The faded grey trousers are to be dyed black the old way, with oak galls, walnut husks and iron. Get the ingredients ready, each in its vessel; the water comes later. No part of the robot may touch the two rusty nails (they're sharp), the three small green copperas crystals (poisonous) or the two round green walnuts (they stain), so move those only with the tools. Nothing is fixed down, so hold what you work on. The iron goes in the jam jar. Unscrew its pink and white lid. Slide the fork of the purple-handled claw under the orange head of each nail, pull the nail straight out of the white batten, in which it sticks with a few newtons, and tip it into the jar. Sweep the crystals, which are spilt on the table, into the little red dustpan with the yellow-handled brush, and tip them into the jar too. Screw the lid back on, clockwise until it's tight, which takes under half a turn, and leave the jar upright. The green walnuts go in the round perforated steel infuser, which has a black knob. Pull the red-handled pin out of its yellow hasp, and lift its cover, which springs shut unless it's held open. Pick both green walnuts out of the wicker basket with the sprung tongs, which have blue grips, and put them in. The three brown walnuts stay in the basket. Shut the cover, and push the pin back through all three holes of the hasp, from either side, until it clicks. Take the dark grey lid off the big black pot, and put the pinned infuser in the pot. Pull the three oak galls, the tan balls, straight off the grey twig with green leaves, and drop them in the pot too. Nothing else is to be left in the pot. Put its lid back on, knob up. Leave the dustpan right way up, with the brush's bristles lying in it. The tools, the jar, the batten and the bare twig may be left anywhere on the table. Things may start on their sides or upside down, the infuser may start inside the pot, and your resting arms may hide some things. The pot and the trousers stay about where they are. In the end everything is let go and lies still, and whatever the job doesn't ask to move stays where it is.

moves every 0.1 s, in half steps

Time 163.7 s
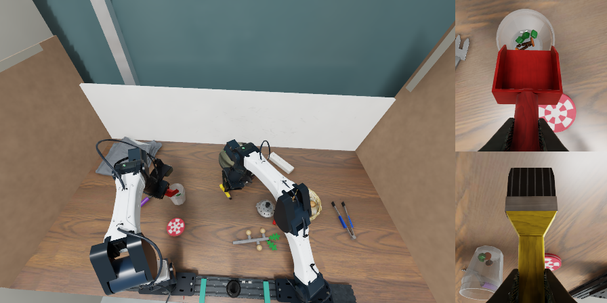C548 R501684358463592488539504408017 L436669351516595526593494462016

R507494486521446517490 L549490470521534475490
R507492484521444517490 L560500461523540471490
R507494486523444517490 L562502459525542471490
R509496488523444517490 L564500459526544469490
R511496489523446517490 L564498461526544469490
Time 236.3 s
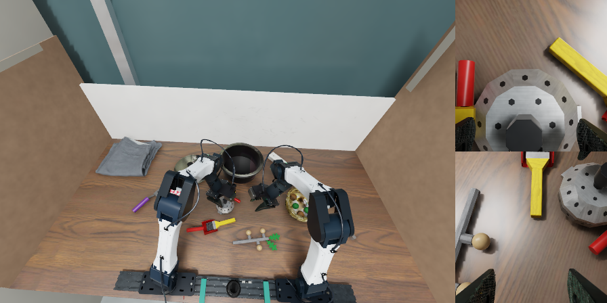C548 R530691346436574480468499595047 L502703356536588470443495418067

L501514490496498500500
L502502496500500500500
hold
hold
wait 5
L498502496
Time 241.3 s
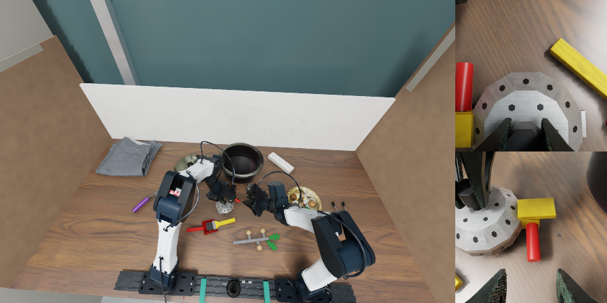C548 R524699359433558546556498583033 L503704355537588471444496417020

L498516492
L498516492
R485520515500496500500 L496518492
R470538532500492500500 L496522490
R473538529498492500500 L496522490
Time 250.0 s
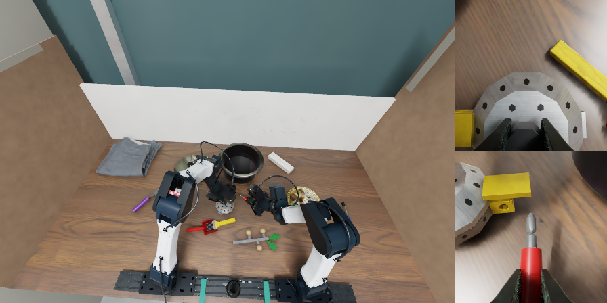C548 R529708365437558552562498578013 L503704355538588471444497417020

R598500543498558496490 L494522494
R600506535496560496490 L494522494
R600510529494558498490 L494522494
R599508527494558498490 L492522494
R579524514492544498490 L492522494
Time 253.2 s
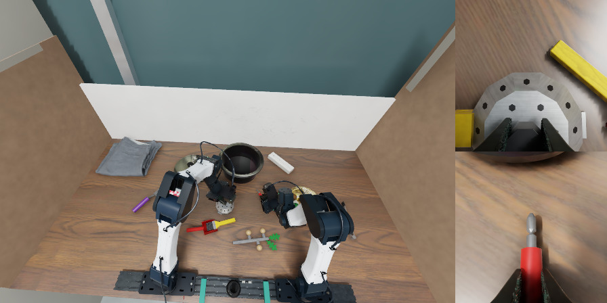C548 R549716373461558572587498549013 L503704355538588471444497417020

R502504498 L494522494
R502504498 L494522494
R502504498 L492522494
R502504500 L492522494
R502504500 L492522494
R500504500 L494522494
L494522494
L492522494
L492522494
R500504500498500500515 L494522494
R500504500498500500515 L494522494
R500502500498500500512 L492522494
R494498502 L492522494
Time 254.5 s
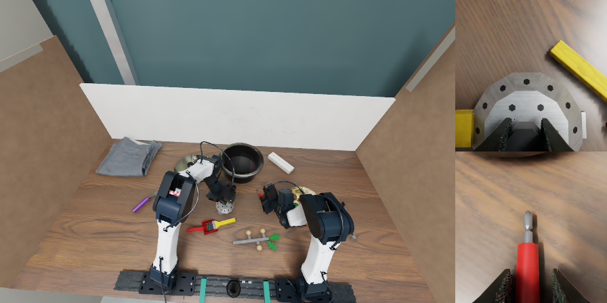C548 R550717373463559572588497547027 L503704355538588471444497417020

R494498502 L494522494
R494498500 L494522494
R496474492504494502500 L492522494
R497450482506490502500 L492522494
R506418468506490502500 L494522494
R512386463512490503500 L494522494
R513352485518494505500 L492522494
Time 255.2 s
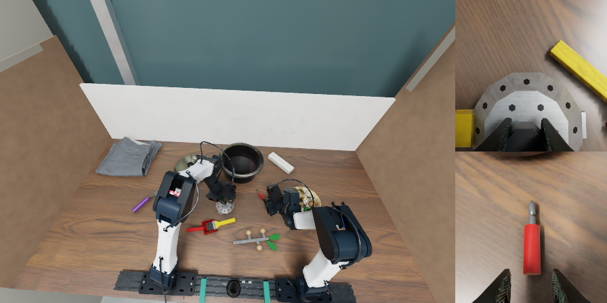C548 R553708366463562569588499548027 L503704355538588471444497417020

R512338505520496505500 L492522494
R530370504516502503509 L492522494
R550394503516506503509 L494522494
R563428487508510502500 L494522494
R540446494510504501500 L494522494
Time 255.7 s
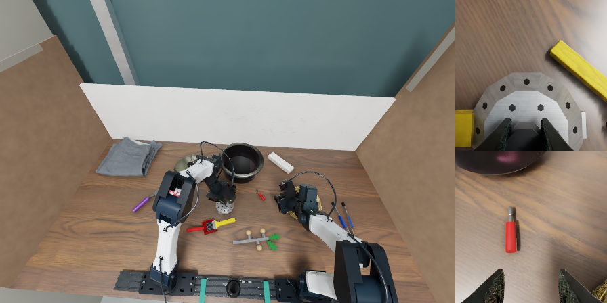C548 R564694362468564570591500541036 L503704355538588471444497417020

R540448498514502501509 L492522494
R552456491514502501509 L492522494
R567460485514504501500 L492522494
R544462490514500501500 L494522494
R539470484512498501509 L494522494
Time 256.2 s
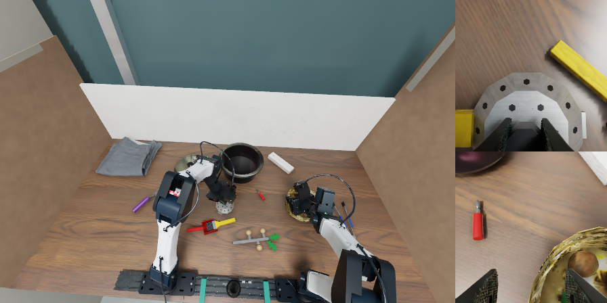C548 R578691358475563574594499533046 L503704355538588471444497417020

R547476478510498501509 L492522494
R563476473510502499500 L492522494
R541474482512498499500 L492522494
R541472484512496497509 L494522494
R551472481512498499509 L494522494
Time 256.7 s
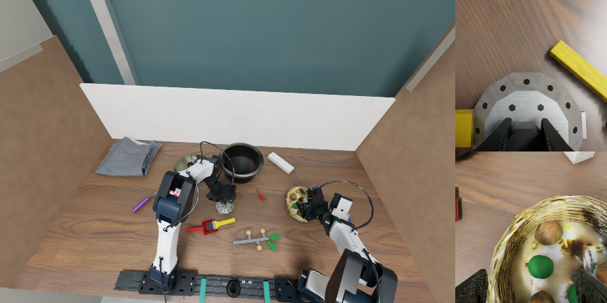C548 R591692352479564574597501526059 L503704355538588471444497417020

R567468481512502497500 L492522494
R548464494516498495500 L492522494
R548464498516496495509 L494522494
R558468491512498497509 L494522494
R572470488512502495500 L492522494
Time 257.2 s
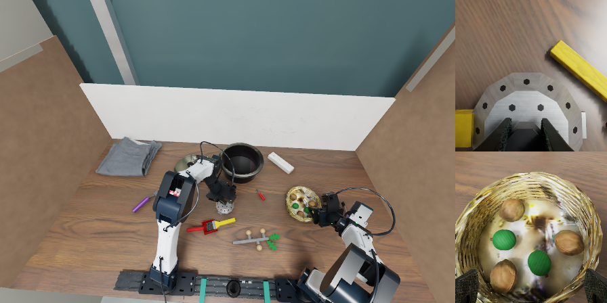C548 R605692346485564575598502518069 L503704355538588471444497417020

R552468497514498493500 L492522494
R552468495514496493507 L492522494
R562470491512498495507 L492522494
R577470488512502493500 L494522494
R558470495514500493500 L494522494
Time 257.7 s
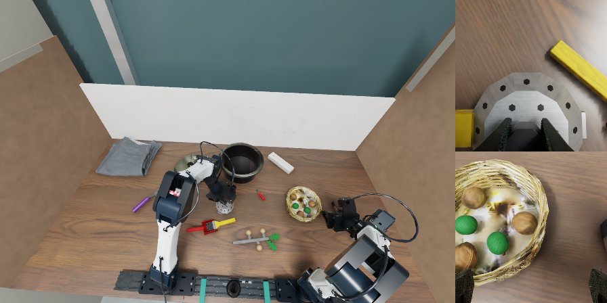C548 R619691341490564576599502511075 L503704355538588471444497417020

R558470495514500493500 L492522494
R564470491512500493500 L492522494
R579470486512504493500 L492522494
R560470493512500491500 L494522494
R558482493512500493505 L494522494
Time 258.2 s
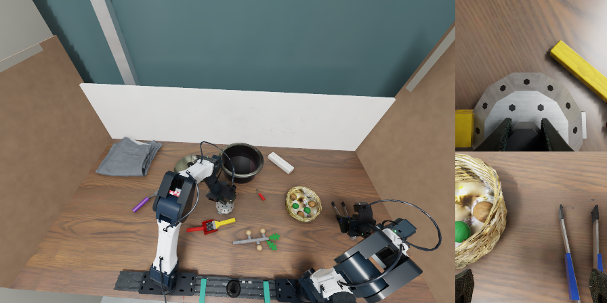C548 R632691336495564577600501505076 L503704355538588471444497417020

R564492491510502494505 L492522494
R571500486510504494500 L492522494
R554492493510502494500 L492522494
R536500502512498493500 L494522494
R526506509512496491500 L494522494
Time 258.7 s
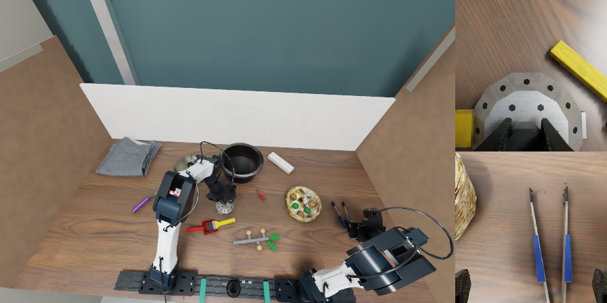C548 R642696332499564577600501500079 L503704355538588471444497417020

R522512509512496493500 L492522494
R514512507510496496500 L492522494
R508510506510498498500 L492522494
R504508506508498498500 L494522494
R500508504508498500500 L494520494
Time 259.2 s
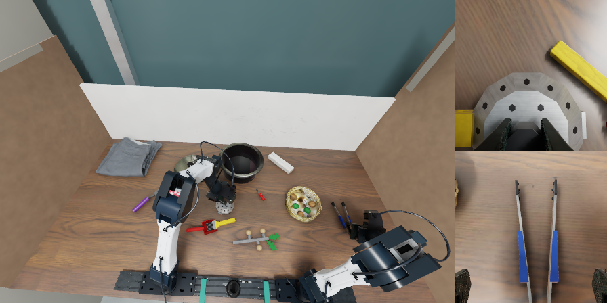C548 R646700332501563577600498500079 L503704355538588471444497417020

R500508504508498502500 L492522494
R500510504508498502500 L492522494
R500508504508498500500 L492522494
R498504504508496500500 L492522494
R496498504508496500500 L494522494
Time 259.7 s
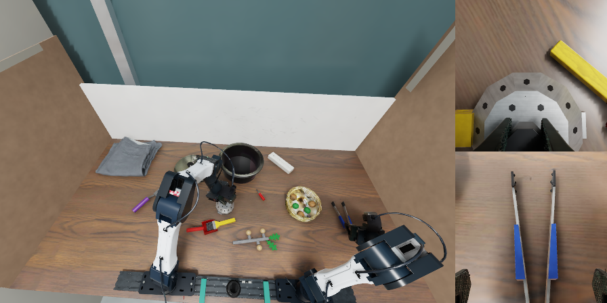C548 R646704332501564577600499500079 L503704355538588471444497417020

R496492506508496500500 L494522494
R496490508508496500500 L492522494
R496490508508496500500 L492522494
R496490508508496500500 L492522494
R496492506508498500500 L494520494
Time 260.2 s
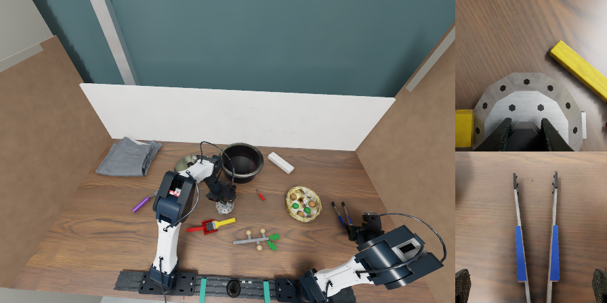C548 R646703332500562578600499501079 L503704355538588471444497417020

R498494504 L494522494
R496498502 L492522494
R500498500 L492522494
L492522494
L492522494
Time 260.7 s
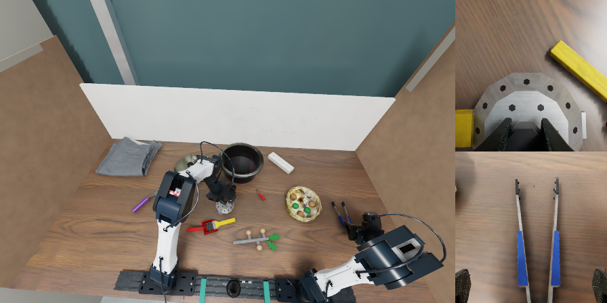C548 R646703333500561580600499501079 L503704355538588471444497417020

L492522494
L494522494
R501522516496500502500 L494522494
R501540528494502502500 L492522494
R497544524492502506500 L492522494
R491544524492502508500 L492522494
R497540522494502504500 L492522494
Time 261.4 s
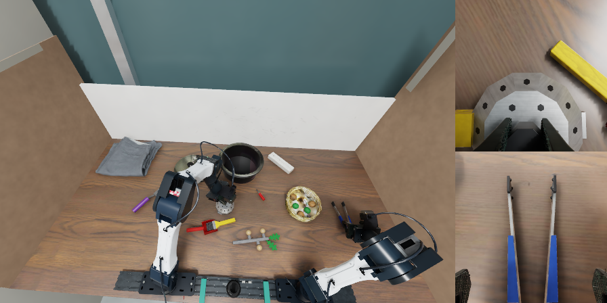C548 R647708337501560580600498501079 L503704355538588471444497417020

R497540520494502504500 L492522494
R495532512494502504500 L494522494
R495528512494502504500 L494522494
R495524514 L492522494
R493526514494500502500 L492522494
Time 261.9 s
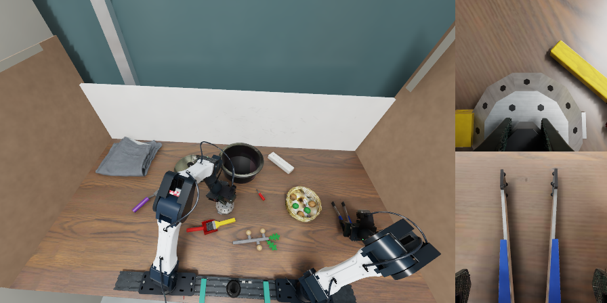C548 R648713339501561580600498501079 L503704355538588471444497417020

R495524512494500502500 L492522494
R497522512496500502500 L492522494
R499522512498500500500 L492522494
R499520512500498500500 L494522494496500504490
R495516510 L494522494496500504490
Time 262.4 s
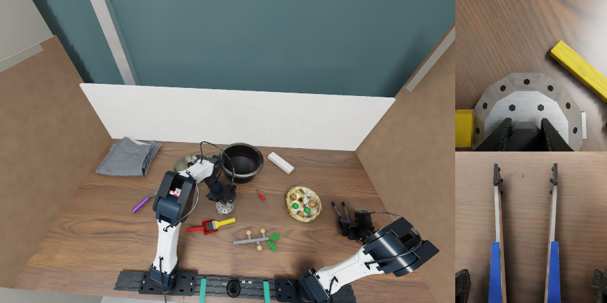C548 R648716341501560580600498501079 L503704355538588471444497417020

R492510508 L494522492496502504490
R494504508 L494520492496502504490
R494504508 L494522492496502504490
R494504508 L494522492496502504490
R494504508 L494522492496500504490
R496502506 L492522494496500504490
R498502504 L492522492496502504490
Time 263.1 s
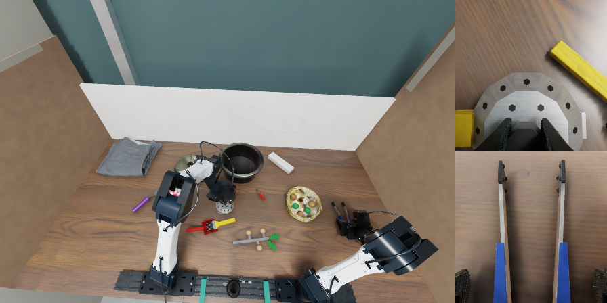C548 R647717341499561580600499502079 L503704355538588471444497417020

L494522492496502506490
L494522492496502506490
L492522494496502506490
L492522494496500506490
R504500500500500498460 L492522494496500506490
R504500500500500498460 L492522494496500506490
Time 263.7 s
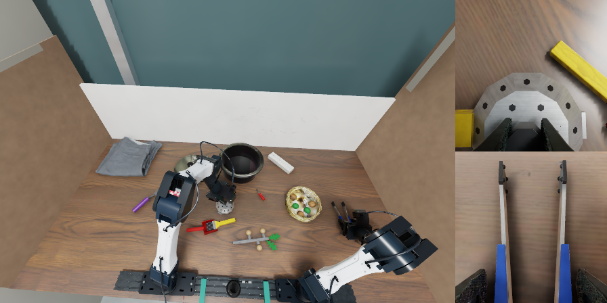C548 R647717342499561580600499502050 L503704355538588471444497417020

R502500500500500498480 L492522494496500506490
L492522494496502506490
L492522494496502506490
L492522494496502506490
R506450504500498494500 L494494500504502500490
R512400507501498488500 L496468506512502493490
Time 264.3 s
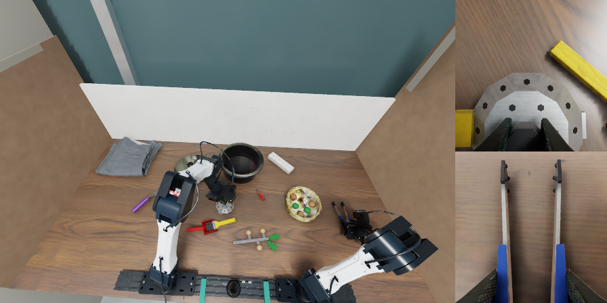C548 R646716341498562578600502501040 L503704355538588471444497417020

R510372509499496482500 L496466502519502487490
R513360513499494474500 L494462500525502483490
R500374508495492476500 L492460500529500481490
R498408504495494480500 L494462502523500483490
R494412504495492480500 L494462500523500483490
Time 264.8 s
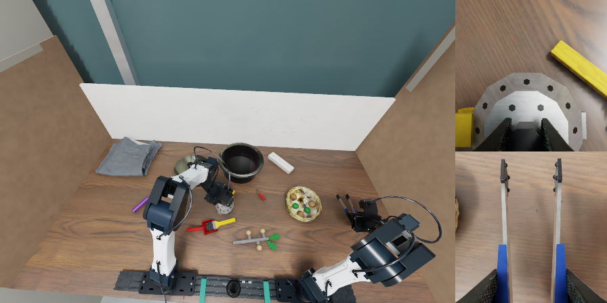C548 R644697342499566575600497505040 L502702353545587482444512418020

R486408503491492482500 L494462500525500481490
R482392505491490482500 L496460498529502481490
R492402506497492480500 L496462500523502483490
R482410505491490478500 L496462498525500481490
R462420500481488481500 L496460498529500479490
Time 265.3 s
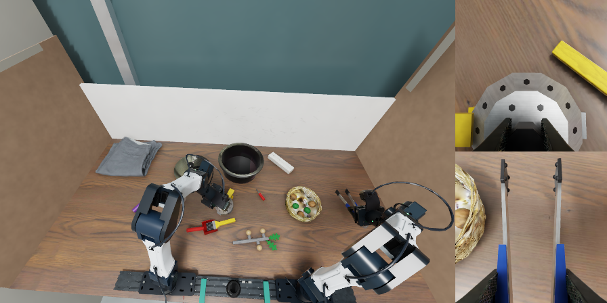C548 R638684342496574567599496511040 L500700352554584495446529421020

R460422502481486479500 L496460496531500478490
R456446506481486481500 L496460496531502478490
R446480503477486489500 L496462494531502476490
R438502501476486495500 L496462494529502477490
R436494501474484491500 L494464492533502474490
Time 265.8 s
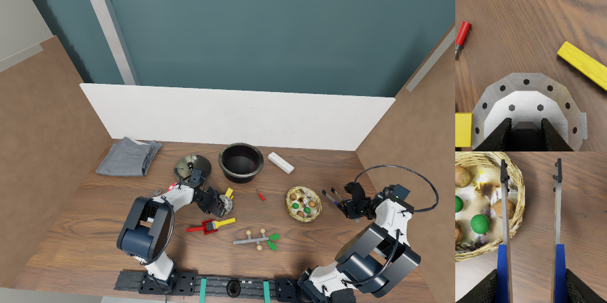C548 R624681344489585552597497525040 L499698349564576510451550429020

R432486499469482486500 L493464488537502472490
R456478500479488485500 L496466492529502479490
R468466502479492477500 L496468490527500477490
R464460500471492473500 L493468488531500472490
R446462505467486474500 L491470482533500470490
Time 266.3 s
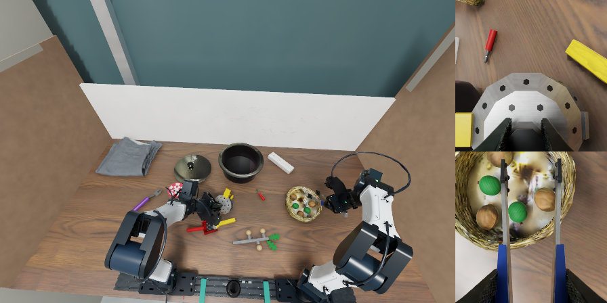C548 R610680345490595531592497539040 L497697347574562526460572443020

R448472505469488476500 L493472482529500471490
R464486500475494481500 L495472486521500477490
R472496499479496485500 L495480488515500479490
R478496499483498489500 L495484488515502479490
R480494501488498493500 L497488488511502481490
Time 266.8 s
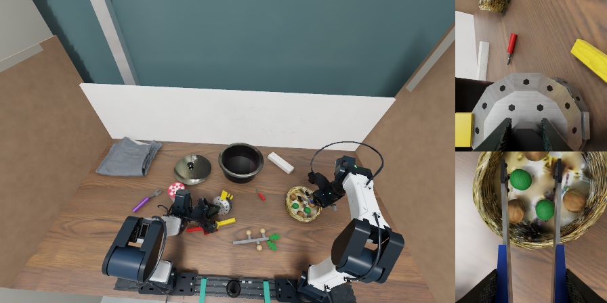C548 R599679346496599514587497549040 L495697344580548537469585457020

R490500499492500496500 L500488492507502484490
R496504496 L502490494505502488490
R498508494 L502490496503502490490
R496512490496500500500 L502490496503500490490
R495518488 L502490496503500490490
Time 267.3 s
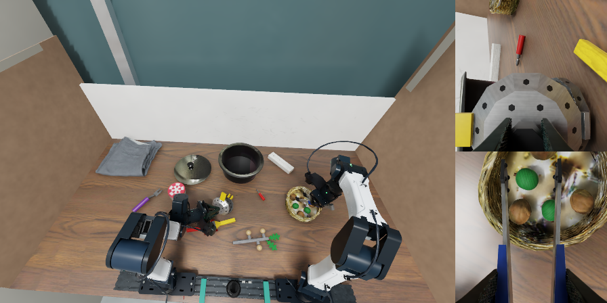C548 R598681346496599512587498549040 L494697343582541540473589464020

R496518490 L502492496502500492490
R496518490 L502492498502502492490
R496512490 L502492498500502494490
R498506490 L502492500498502494490
R498504492 L502490500
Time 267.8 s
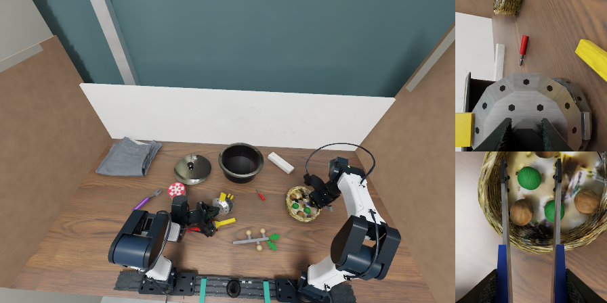C548 R597683346495599511587498550040 L494697342583539541474590466020

R498502494 L502490500
R498502492 L502492500
R500502492 L502492500
R500502494 L502492500
L502492500
L502492500
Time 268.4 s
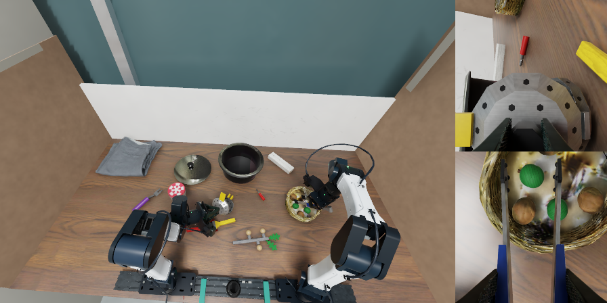C548 R597684345495599510587499549040 L494697342583538540476590464020

R500496498 L502492500
R500496500 L502492502
R500496500 L502492504
R500496500 L502494504
R500496500 L500494504
R500496500 L500494504
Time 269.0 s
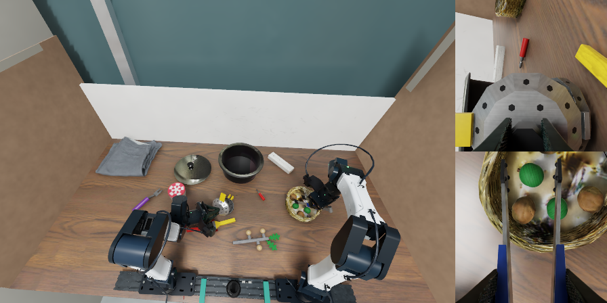C548 R597684345496599510587499549040 L494697342584538540476590463020

L500494504
L500494504
L500494504
L500496504
L500496504
L500496504
L500496504
L500498504
L500498504
L500498504
R511494511500482498500 L500498504
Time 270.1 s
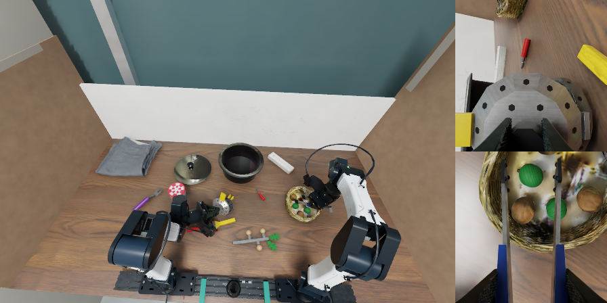C548 R597683345496599510587499550040 L494696342584538540476590464020

R521488525500466494500
R519492529500462494500
R515506525496466494500
R506532510490480497500
R504548502486492497500
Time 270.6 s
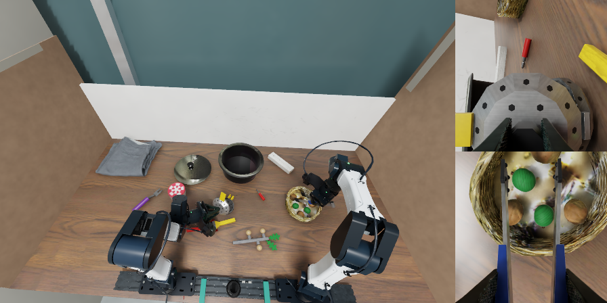C548 R599683349498599510578495563040 L494696342584538540476590464020

R500554498486498499500
R498560498488498499500
R500556498490500501500
R498552496490500502500
R498548496490500502500
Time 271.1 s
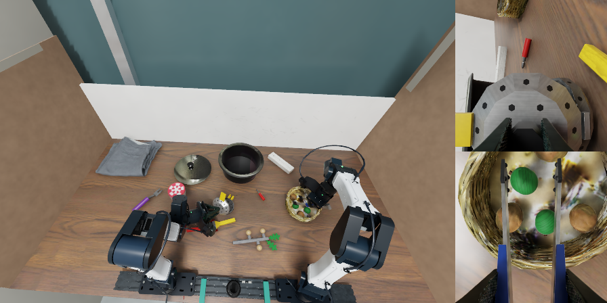C548 R599691349498600508577496564040 L494696342584538540476590464020

R500544496492500502500
R500540496492500502500
R498538494492500502500
R498538492490500502500
R498538490490500502500
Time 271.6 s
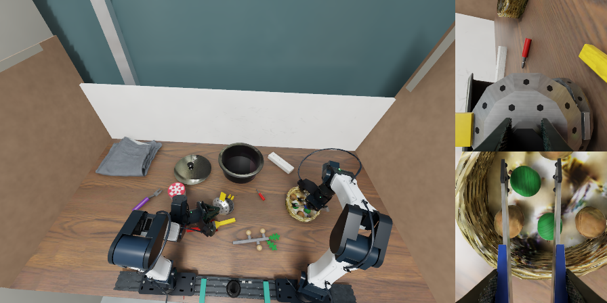C548 R598695349498600508577497564040 L494696342584538540476590464020

R498536492490500502500
R498530494492500502500
R500524496492500502500
R500520496492500502500
R500520496492500502500
R500520496492500502500
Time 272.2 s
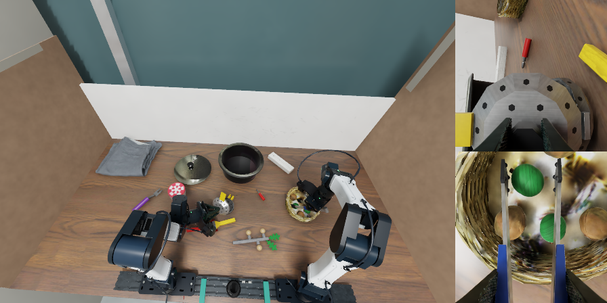C548 R598697348498600506577497564040 L494696342584538540476590465020

R500520496492500502500
R500514498
R500506498
hold
hold
hold
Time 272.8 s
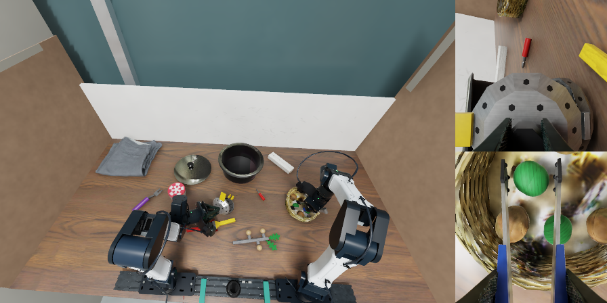C548 R598699348497600504577500564040 L494696342584538540476590465020

R500500502500500500487
R500500502502500500487
R500498502502500500492
R500498500500500500493
R500498500500500500493
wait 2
R502464508506500498490
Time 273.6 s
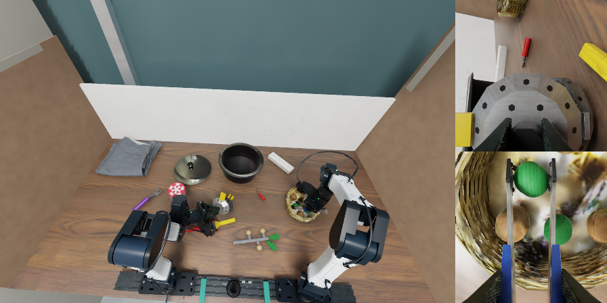C548 R598699348497600503577500564035 L494696342584538540476590465020

R505432514512500495490
R509414516516502501490
R513408511522504505490
R508424500521502511490
R507442490517498513490
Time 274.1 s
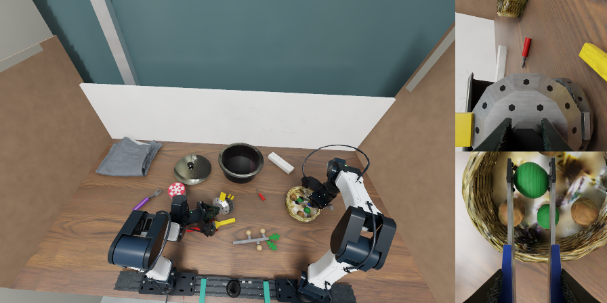C548 R600688348495600507578499562034 L494696342584538540476590465020

R502462494513496511504
R498470502512496507500
R496474506512496503490
R498474506510498503490
R498474506510498501490
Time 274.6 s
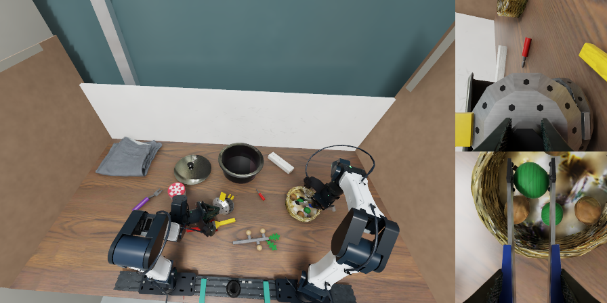C548 R600687347492599508577501563034 L494696342584538540476590465020

R498474506510498501504
R500478506508500502500
R500486502506500502490
hold
hold
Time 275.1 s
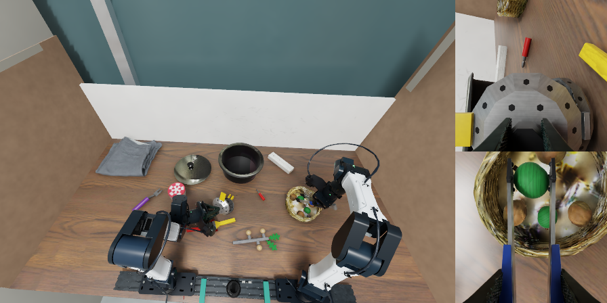C548 R600683347491599513577499564034 L494696342584538540476590465020

R500502500500500500504
hold
R500504498498500500490
R500504498
hold
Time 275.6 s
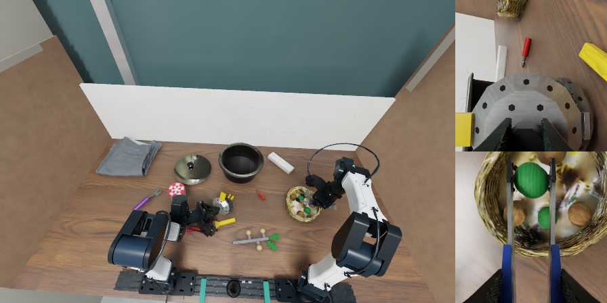C548 R600683347491599513577499564034 L494696342584538540476590465020

hold
R500504498498500500504
R500504498498500500490
R500504498498500500493
R500504500498500500493
R500504500500500500493
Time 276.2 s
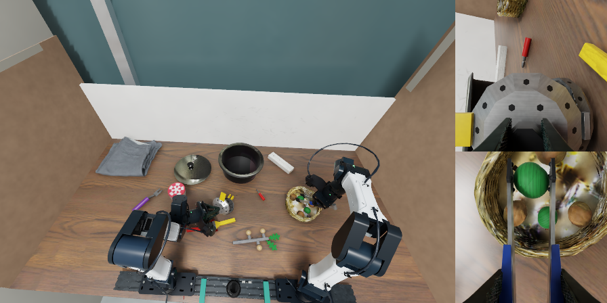C548 R600683347491599513577499564034 L494696342584538540476590465020

R500502500
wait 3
R473504513501490510490
R445506527501482518490
R447506529501482518490
R444496535505480520490
R446484539509480522490
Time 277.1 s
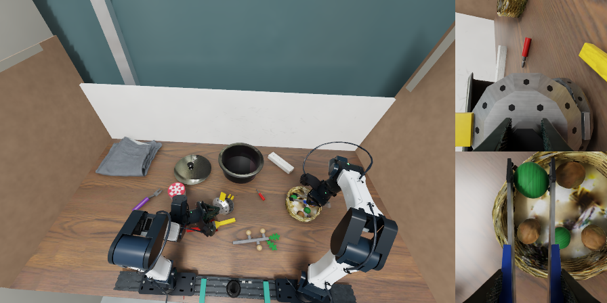C548 R593684350482598512572505570034 L494696342584538540476590465020

R440480545513478523490
R436482545513478523490
R434488543513476523490
R432492543513476523490
R430506534511476525490
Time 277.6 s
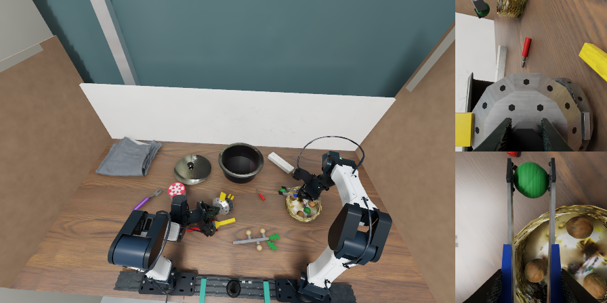C548 R582682357468594515561508579034 L494696342584538540476590465020

R427518522507478528490
R427520522507478528490
R425524518505476528490
R427522518507476528490
R427522516507478530490
